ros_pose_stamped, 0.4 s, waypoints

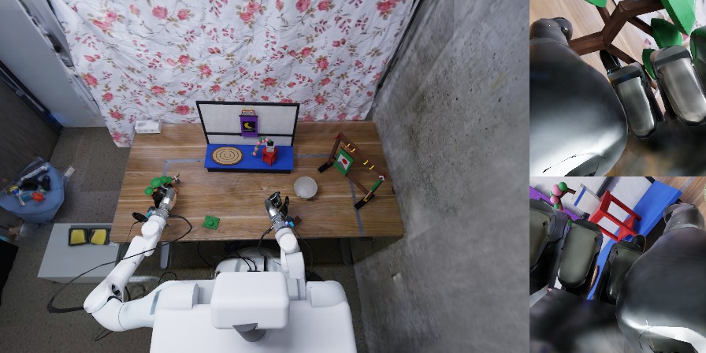R 482 -132 163, 80 -53 -28, -55 -84 3, 30, tips 1 -152 239, 1 -192 240, 9 -149 145, 31 -152 139, 49 -153 126. L 553 488 88, 65 72 -25, 75 -65 6, 33, tips -33 150 226, -33 195 225, -17 158 128, 3 162 122, 21 171 111. Camera -80 -21 1379, 48 -2 -88, -2 -100 1
right_pose: {position: {x: 0.4820, y: -0.1324, z: 0.1626}, orientation: {x: 0.769, y: -0.219, z: 0.572, w: 0.184}}
right_gripper: {position: 0.0303}
right_thumb: {thumb_x: 0.0008, thumb_y: -0.1516, thumb_z: 0.2388}
right_index: {index_x: 0.0014, index_y: -0.1920, index_z: 0.2402}
right_middle: {middle_x: 0.0091, middle_y: -0.1494, middle_z: 0.1447}
right_ring: {ring_x: 0.0307, ring_y: -0.1524, ring_z: 0.1386}
right_little: {little_x: 0.0494, little_y: -0.1531, little_z: 0.1264}
left_pose: {position: {x: 0.5525, y: 0.4884, z: 0.0880}, orientation: {x: -0.711, y: -0.346, z: -0.567, w: 0.231}}
left_gripper: {position: 0.0333}
left_thumb: {thumb_x: -0.0334, thumb_y: 0.1504, thumb_z: 0.2264}
left_index: {index_x: -0.0333, index_y: 0.1951, index_z: 0.2247}
left_middle: {middle_x: -0.0170, middle_y: 0.1585, middle_z: 0.1277}
left_ring: {ring_x: 0.0032, ring_y: 0.1620, ring_z: 0.1220}
left_little: {little_x: 0.0205, little_y: 0.1710, little_z: 0.1108}

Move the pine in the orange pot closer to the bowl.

right_pose: {position: {x: 0.4821, y: -0.1324, z: 0.1626}, orientation: {x: 0.769, y: -0.220, z: 0.572, w: 0.184}}
right_gripper: {position: 0.0301}
left_pose: {position: {x: 0.5530, y: 0.4876, z: 0.0880}, orientation: {x: -0.709, y: -0.345, z: -0.570, w: 0.232}}
left_gripper: {position: 0.0000}
left_thumb: {thumb_x: -0.0297, thumb_y: 0.1592, thumb_z: 0.2226}
left_index: {index_x: -0.0298, index_y: 0.1845, index_z: 0.2213}
